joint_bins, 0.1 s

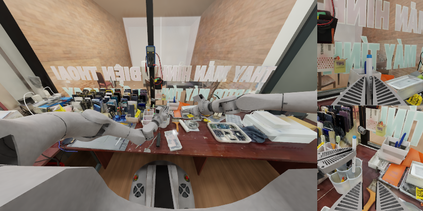R joints 21 -79 -128 -119 87 -14 -9, 382 -183 207, 69 42 -58, 52 -85 0, 25. L joints 19 23 124 -72 -78 -48 35, 473 -55 185, 90 -44 1, -44 -90 4, 11. Base. Camera -235 25 618, 86 0 -50, 0 -100 0

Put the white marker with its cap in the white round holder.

128 128 128 128 128 128 128 56 134 124 127 138 127 125 123 11 128 128 128
